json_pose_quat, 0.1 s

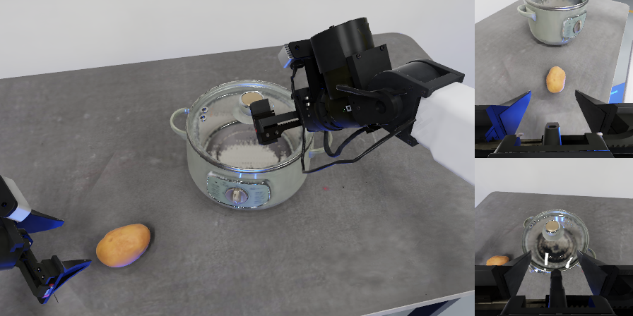R 385 -175 216, 67 25 -70, 24 -96 -11, 88. L 292 176 107, 34 -60 -73, -86 -51 2, 88. Camera -10 -23 612, 63 -13 -76, -20 -98 0
{"right": {"position": [0.385, -0.175, 0.216], "rotation": [0.098, -0.917, -0.093, -0.375], "gripper": 0.088}, "left": {"position": [0.292, 0.176, 0.107], "rotation": [0.190, 0.811, -0.454, 0.316], "gripper": 0.088}}

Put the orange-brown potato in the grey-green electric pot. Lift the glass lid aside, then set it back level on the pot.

{"right": {"position": [0.408, -0.165, 0.233], "rotation": [0.063, -0.924, -0.140, -0.350]}, "left": {"position": [0.296, 0.163, 0.097], "rotation": [0.179, 0.780, -0.546, 0.248]}}
